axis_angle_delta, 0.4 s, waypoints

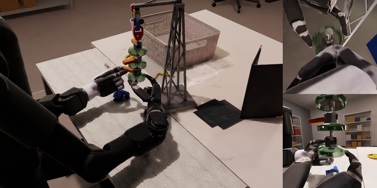R 447 1 127, -35 89 29, 92 38 -7, 61, tips 6 82 173, 7 160 179, -12 101 122, -23 102 121, -37 101 123. L 428 35 149, 56 -50 66, 73 67 -12, 14, tips 29 113 162, 31 153 166, 30 111 106, 50 114 101, 65 118 97. Camera 47 -779 683, 39 72 -58, 88 -48 -1

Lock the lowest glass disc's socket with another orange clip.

right position: -0.2 0.3 0.1; rotation: 0.24 -0.76 0.60 0.9; gripper: 7.8; thumb: 0.0 -0.3 0.0; index: 0.0 0.4 -0.1; middle: 0.0 0.0 0.0
left position: 0.0 -0.2 -0.1; gripper: 2.9; thumb: 0.0 -0.2 0.1; index: 0.0 0.4 0.1
